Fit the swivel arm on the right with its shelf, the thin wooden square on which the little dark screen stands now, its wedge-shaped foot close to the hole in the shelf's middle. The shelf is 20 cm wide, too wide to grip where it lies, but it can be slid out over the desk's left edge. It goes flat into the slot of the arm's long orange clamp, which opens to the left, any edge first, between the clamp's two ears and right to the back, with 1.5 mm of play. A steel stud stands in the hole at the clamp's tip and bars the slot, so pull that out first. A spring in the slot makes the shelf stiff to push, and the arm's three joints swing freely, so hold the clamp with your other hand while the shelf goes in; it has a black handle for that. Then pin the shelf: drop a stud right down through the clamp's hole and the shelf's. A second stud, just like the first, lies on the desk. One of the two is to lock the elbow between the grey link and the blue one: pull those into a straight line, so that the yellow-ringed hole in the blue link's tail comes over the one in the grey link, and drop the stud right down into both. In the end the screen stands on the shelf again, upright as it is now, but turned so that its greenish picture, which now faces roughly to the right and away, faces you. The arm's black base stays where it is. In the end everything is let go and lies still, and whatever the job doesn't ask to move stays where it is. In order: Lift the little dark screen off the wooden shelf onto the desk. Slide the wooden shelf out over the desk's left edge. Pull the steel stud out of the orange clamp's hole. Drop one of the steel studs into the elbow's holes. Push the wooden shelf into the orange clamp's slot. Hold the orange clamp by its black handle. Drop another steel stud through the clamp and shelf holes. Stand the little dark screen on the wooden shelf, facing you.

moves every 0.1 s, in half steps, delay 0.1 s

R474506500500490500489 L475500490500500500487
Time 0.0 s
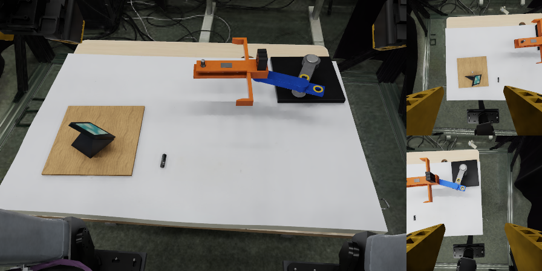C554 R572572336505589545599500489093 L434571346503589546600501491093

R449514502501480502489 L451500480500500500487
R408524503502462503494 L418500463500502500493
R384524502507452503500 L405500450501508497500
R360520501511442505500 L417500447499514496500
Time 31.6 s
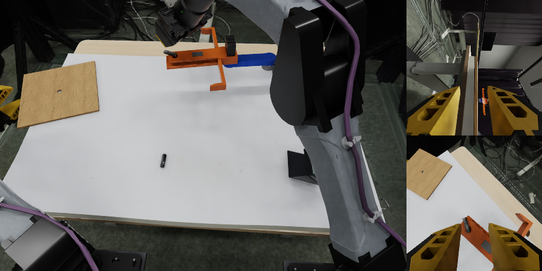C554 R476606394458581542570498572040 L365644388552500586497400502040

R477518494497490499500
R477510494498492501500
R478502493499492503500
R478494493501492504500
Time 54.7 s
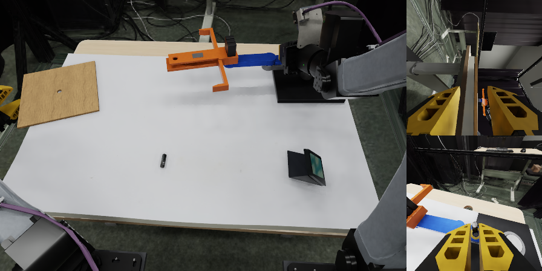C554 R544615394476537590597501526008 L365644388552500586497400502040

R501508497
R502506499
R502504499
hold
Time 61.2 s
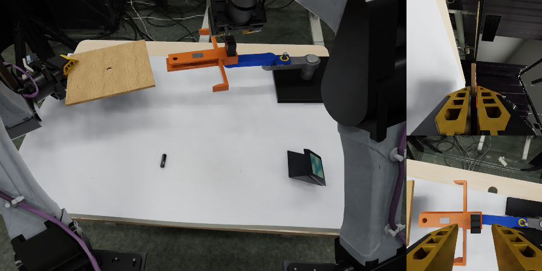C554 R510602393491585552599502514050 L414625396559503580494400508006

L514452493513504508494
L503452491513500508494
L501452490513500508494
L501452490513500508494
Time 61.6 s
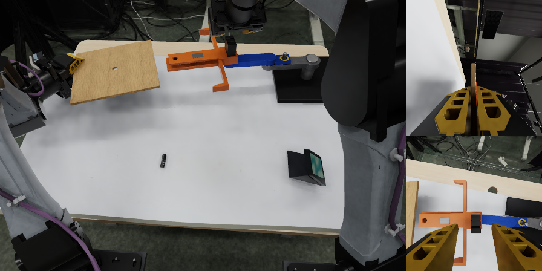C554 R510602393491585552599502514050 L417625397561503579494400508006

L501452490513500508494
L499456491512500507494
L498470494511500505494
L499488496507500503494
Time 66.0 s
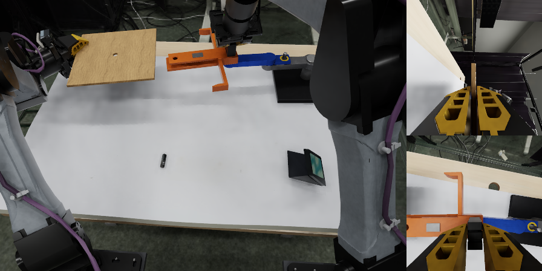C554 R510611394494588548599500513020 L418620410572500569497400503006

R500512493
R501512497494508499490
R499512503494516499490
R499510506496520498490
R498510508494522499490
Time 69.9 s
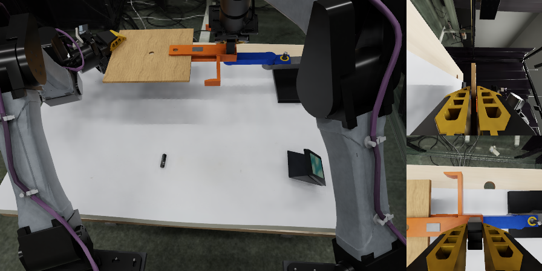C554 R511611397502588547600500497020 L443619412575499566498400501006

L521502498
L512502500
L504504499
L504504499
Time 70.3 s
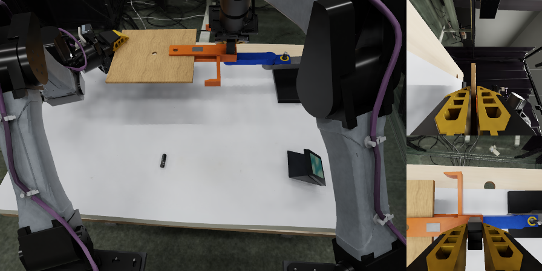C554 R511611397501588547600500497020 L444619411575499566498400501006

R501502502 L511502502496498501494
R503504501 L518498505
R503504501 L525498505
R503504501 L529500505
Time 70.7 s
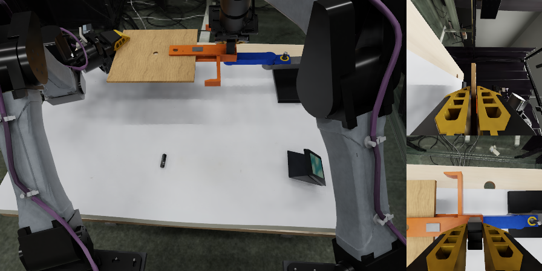C554 R511611397501588547600500497020 L445619411575500566499400502006

R503504501 L529500505
R503504501 L533500502
R503504501 L535500503
R503504501 L532500501
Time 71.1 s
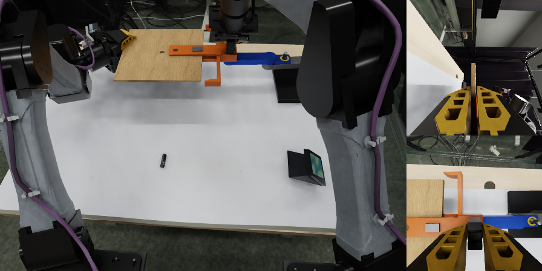C554 R511611397501588547600500497020 L450619412575501566499400503006

R503504501 L516500502
R503504501 L506500501
R503504501 L504498499
R503504501 L504498499
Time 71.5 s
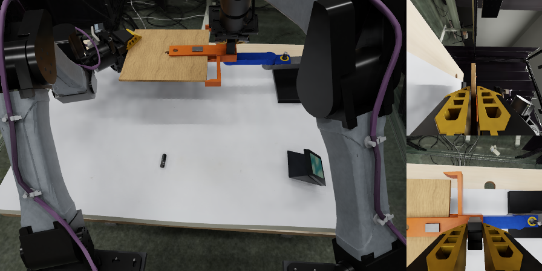C554 R511612397501589546600500498020 L453619412575501566499400503006

R503504501 L504498499
R503504501 L506498501
R503504501 L503498501
R503504501 L503498501
R498502501 L514498500502498499494
R494502502 L526498500502496499494
R496502501 L535498499
R497502502 L539498501502496499494
R495502503 L538498499
R495502503 L533498500502496499494
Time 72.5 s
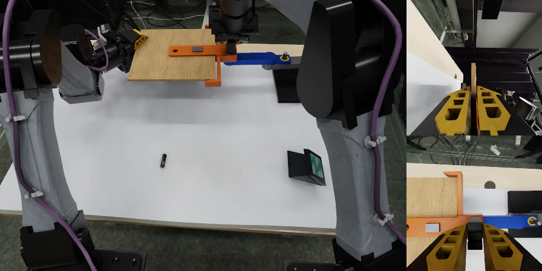C554 R511612396501589546600500498020 L457619412573502568499400503006

R495502503 L529498497
R495502503 L529498500
R495502503 L527498501
R495502503 L529498500
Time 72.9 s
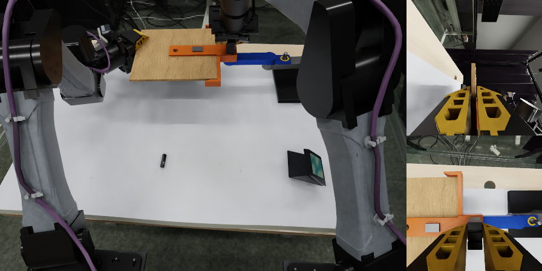C554 R511611396501589546600500497020 L457619412571502570499400503006

R495502503 L529498500
R495502503 L528498499
R495502503 L528498499
R495502503 L529498500
R495502503 L514500500502502499540
R497502502 L500500500502500499540
R497502502 L493500500502500499531
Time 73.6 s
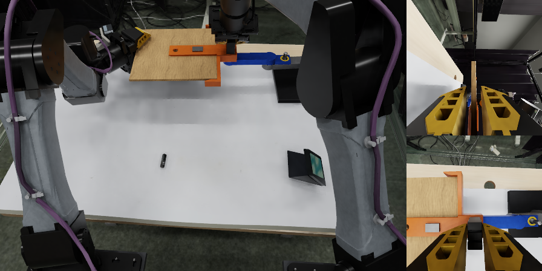C554 R511611397501589546600500497020 L459620411571502570499400504031

R495504503 L488492503506500498506
R494504502 L461490495507498500500
R495502503 L432488485507498500500
R495504503 L406484471508498504480
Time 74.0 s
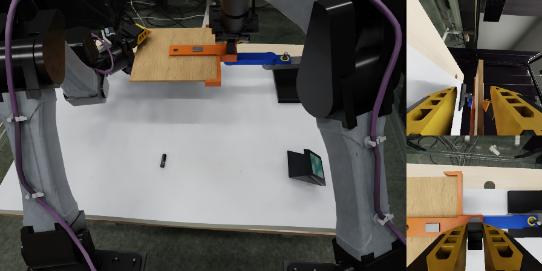C554 R511611397502589546600500497020 L459621411571503570499400506050

R495502503 L387474459510500512480
R495502503 L390448453514498532489
R498502504 L409440445516498549500
R498500504 L440438439515502562500
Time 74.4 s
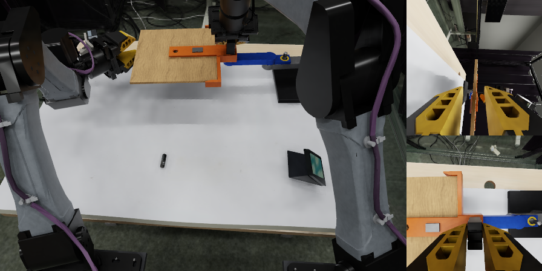C554 R511612396502589546600499498020 L448618405571508570505400507030

R498500504 L451448436511502567500
R498502504 L455474431502502568500
R498502504 L449494430496498570500
R497502502 L451504429490498571500
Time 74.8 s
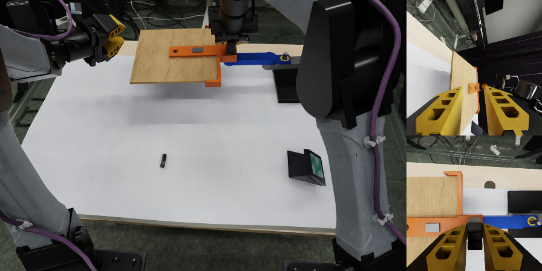C554 R511612396502589546600499498020 L448603395570524568535406497030

R498500504 L454498427488500573500
R498502504 L466496422484506570500
R498502504 L477502414478512569500
R498502504 L490512408471516565500
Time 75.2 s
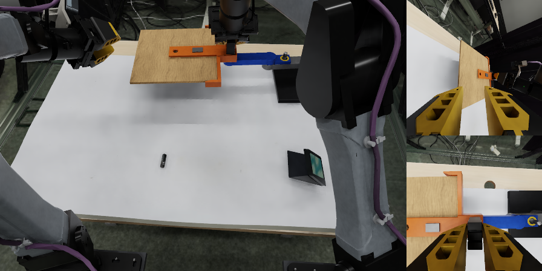C554 R511612396502589546600499498020 L446601382560548564563422500030

R498500504 L498518403467518562500
R498502504 L499518400464518562500
R498500504 L496512400466518561500
R498502504 L496508402466516561500
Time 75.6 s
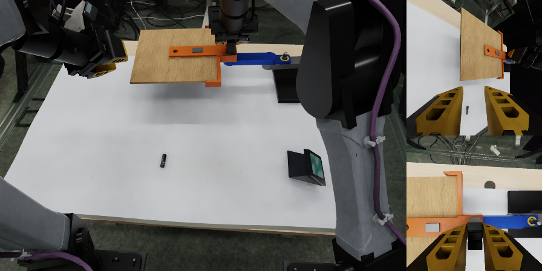C554 R511612396502589546600499498020 L452603367550573547582443501030

R498502504 L494504403466516561500
R498500504 L492504405466514561500
R498502504 L489504407466514561500
R498502504 L494514411464512557500
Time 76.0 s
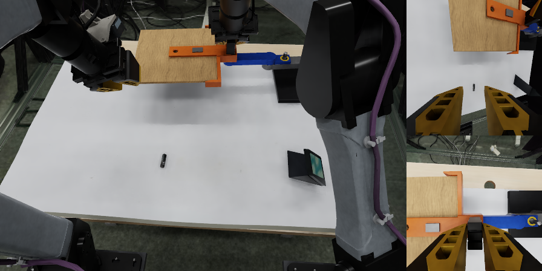C554 R511612396502589546600499498020 L459604352533591527594467495030

R498500504 L498522417461510557500
R498502504 L508546440457506547500
R498502504 L517570460454500540500
R498500504 L521596491454494528500
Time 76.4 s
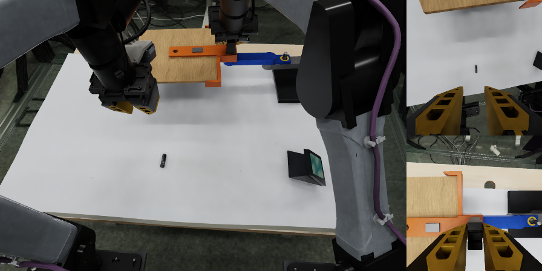C554 R511612396502589546600499498020 L467608338513599507598488483030

R498502504 L525606510457490519500
R498500504 L519598518463486513500
R498502504 L518590524468486506500
R498502504 L512580521473488506500
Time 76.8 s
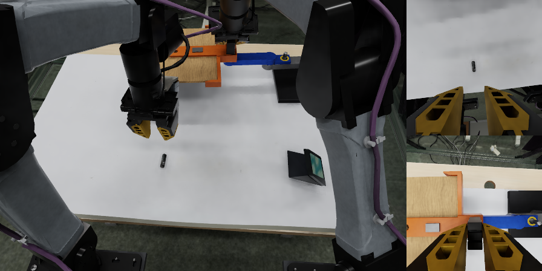C554 R511612396502589546600499498020 L472625335501599483598496483030

R498500504 L505572516473488506500
R498500504 L499560510477490505500
R498500504 L496548508480488506500
R498502504 L494534509483488504500
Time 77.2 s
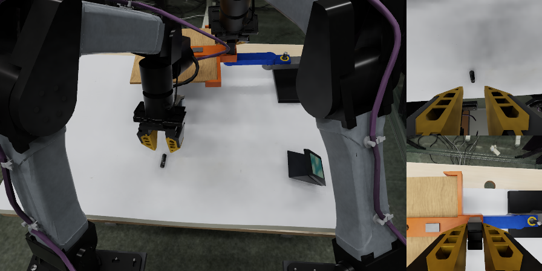C554 R511612396502589546600499498020 L473636335497596471599498484030

R498502504 L494528509485490503500
R498500504 L493526507487490502500
R497502502 L492526505487490502500
R498502504 L492526503485490503500
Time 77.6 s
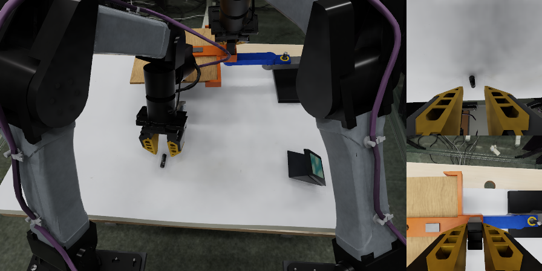C554 R511612396502589546600499498020 L473639335495594467599500484030

R498502504 L491528501483490504500
R498500504 L491524504488490503500
R498500504 L492516505489490502500
R498502504 L493512507491490501500
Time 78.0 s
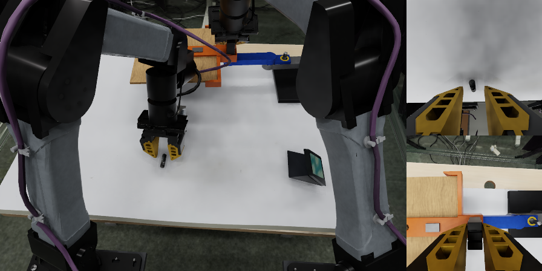C554 R511612396502589546600499498020 L472641334494593464599501485030

R498502504 L493510507491490501500
R498500504 L493510507491490501500
R498502504 L493510507491490501500
R498502504 L492508503491490501500
R498502504 L492504498494492502500
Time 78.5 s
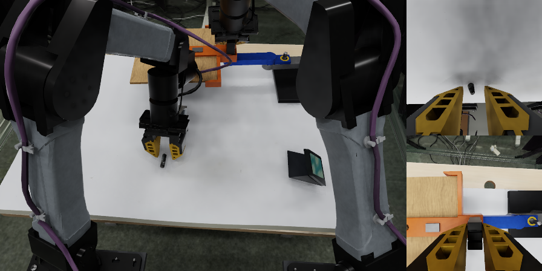C554 R511612396502589546600499498020 L473643335494593463599500485030

R498500504 L492500498496494501500
R498500504 L492498498
R498502504 L495498496
R498500504 L497498495
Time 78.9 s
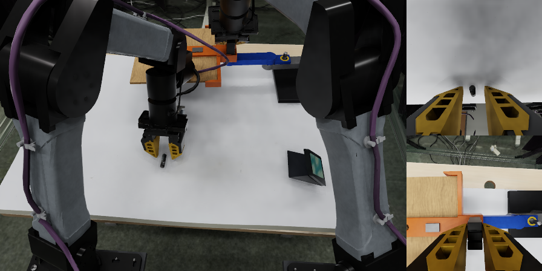C554 R511612396502589546600499498020 L472643336496592462599500488030

R498500504 L498498494
R498500504 L498498497
R498502504
R498500504
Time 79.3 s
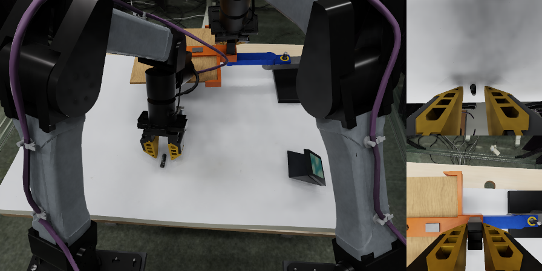C554 R511612396502589546600499498020 L472643335495592461599500488030

R498502504
R498500504
R498500504 L500502500500500500470
R498502504 L499504498498500501470
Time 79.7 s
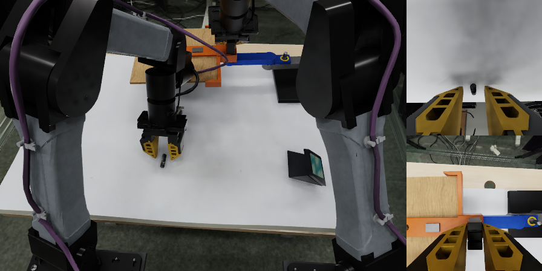C554 R511612396502589546600499498020 L472643335495592461599500488020

R498500504 L499504498498500501489
R498500504 L500502500498500501492
R498502504 L499502498500500500492
R498502504 L499502498500500500492
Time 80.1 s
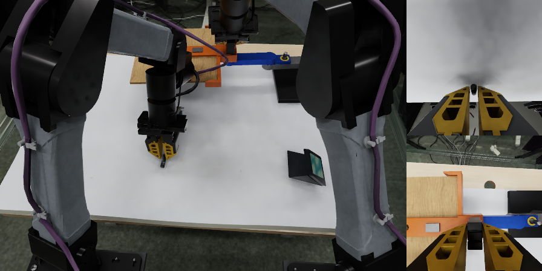C554 R511612396502589546600499498020 L472643335495592460599500488009

R498502504 L498478494512500500492
R498500504 L498452489522500497492
R498500504 L498426487536500496492
R498502504 L502404496548500493492
R497502502 L504398517563504490492
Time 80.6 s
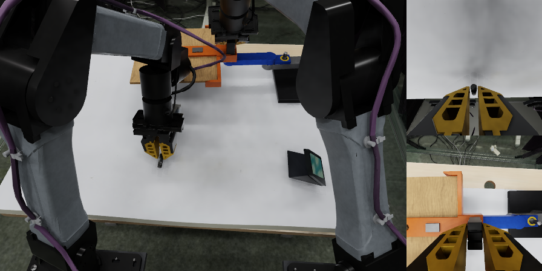C554 R511612396502589546600499498020 L471637333498594466600499490009

R498500504 L503404529570508490492
R498500504 L502412551579510489492
R498502504 L504414572587512486492
R498500504 L508412588592514483492
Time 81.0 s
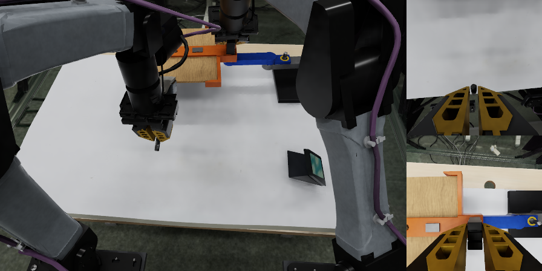C554 R511612396502589546600499498020 L472623334504599491599495488009

R498502504 L510408596596516482492
R498502504 L512402602601518482492
R498500504 L515394607605518481492
R498500504 L516386612607518480492
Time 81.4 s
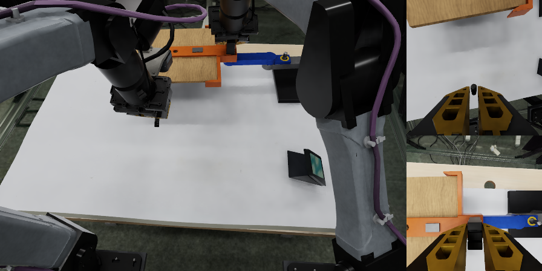C554 R511612396502589546600499498020 L473611342516594530597491478009

R498500504 L515374617610516478492
R498502504 L513366625612514477492
R498502504 L518356629616516476492
R498500504 L523352648618516475492
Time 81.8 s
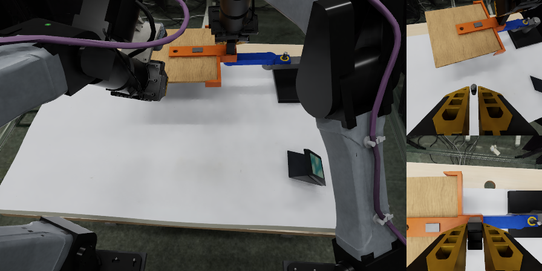C554 R511612396502589546600499498020 L473603351525578558595492470009

R498502504 L528346659618518475492
R498500504 L528362666603514478492
R498500504 L527386662587512483492
R498500504 L526408631569510488492
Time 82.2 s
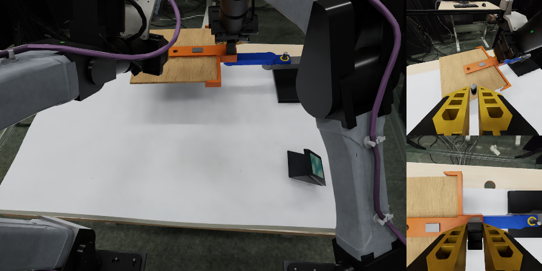C554 R511612396502589546600499498020 L474597374534549581593496464009

R498500504 L524406606561508491492
R498502504 L522408577552508492492
R498502504 L517428558542506494492
R498500504 L511444543534504497492
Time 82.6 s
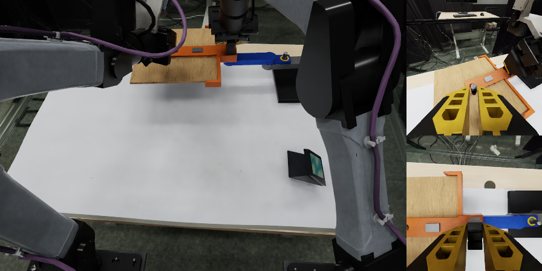C554 R511612396502589546600499498020 L476601387537541583592497461009

R498502504 L511454536529504497492
R498500504 L509448532529502497492
R498500504 L509446532529502497492
R498500504 L507434529531502496492
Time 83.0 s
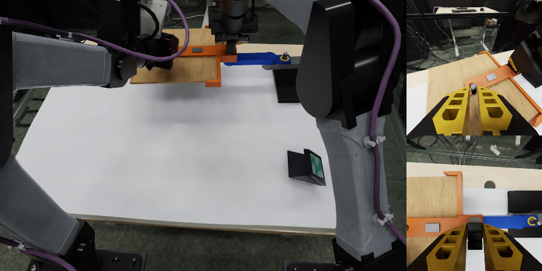C554 R511612396502589546600499498020 L477607389537545582592496461009

R498502504 L509426528533502495492
R498502504 L509418528536502496492
R498502504 L509418528536502496492
R498502504 L509418528536502496492
R497500502 L509418528536502496492
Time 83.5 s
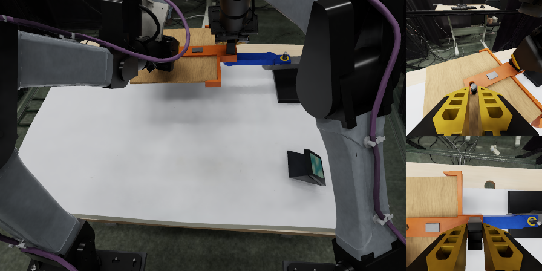C554 R511612396502589546600499498020 L477608390537545581592497461009

R498502504 L508422526533502495492
R498500504 L506434520528502496492
R498500504 L504448514523502495492
R498502504 L504460509517500496492
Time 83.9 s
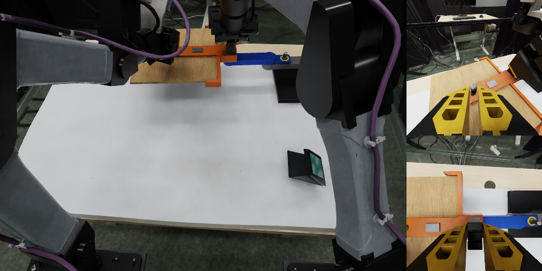C554 R511612396502589546600499498020 L477603392537538584592499460009

R498500504 L502470506512500497492
R498500504 L501480502508500497492
R498500504 L500486500
R498500504 L499492498
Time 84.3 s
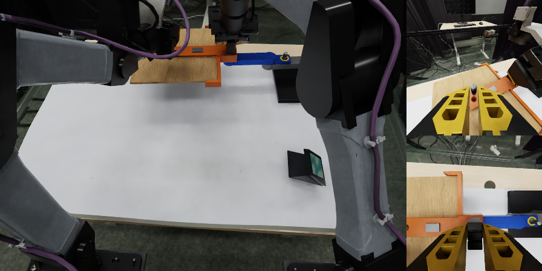C554 R511612396502589546600499498020 L478599393538533586591500459009

R498502504 L499496498
R498502504 L501498497
R498500504 L498498497
R498500504 L499498498
R498500504 L501498497
R498502504
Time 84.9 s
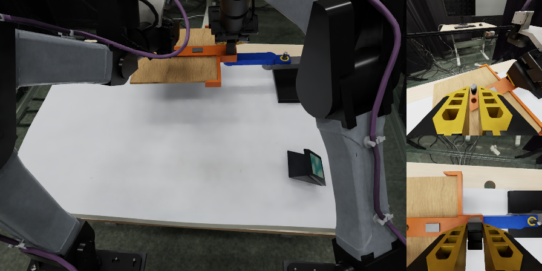C554 R511612396502589546600499498020 L478598393538532587591501459009

R497502502
R498500504 L499504498
R498502504 L499504498
R498502504 L499504498
R498500504 L499504498
R498500504 L500510500
R498500504 L499516503496500501492
R498500504 L499528503494500502492
R498500504 L501538504492500503492
R498500504 L501548504488500503492
R498500504 L500556507488500503492
R498502504 L500562507485500503492
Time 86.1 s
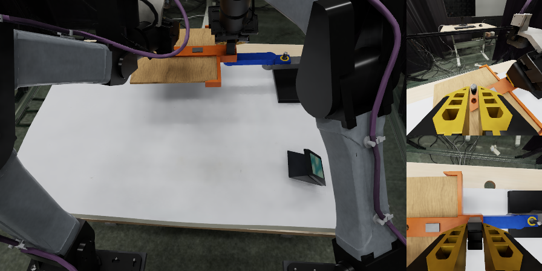C554 R511612396502589546600499498020 L478598393538531587591501459009

R498502504 L500562507485500503492
R498500504 L502558506486500504492
R498500504 L499556506488500503492
R498502504 L499558506486500504492
